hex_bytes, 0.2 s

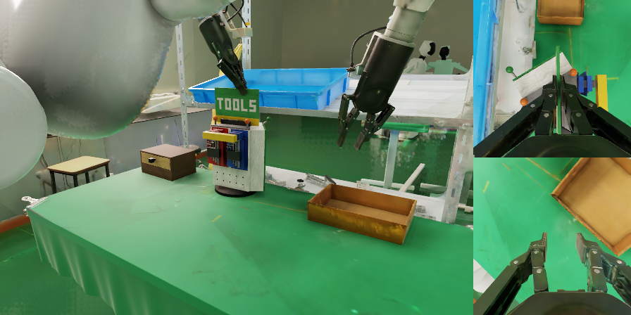R 265 182 739, -23 95 23, 97 20 13, 39. L 23 84 1024, 46 86 -21, -50 5 -86, 4. Camera 422, 0 28 96, 100 0 0

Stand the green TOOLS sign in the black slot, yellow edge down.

8008008008008008009458008008008008008008B5
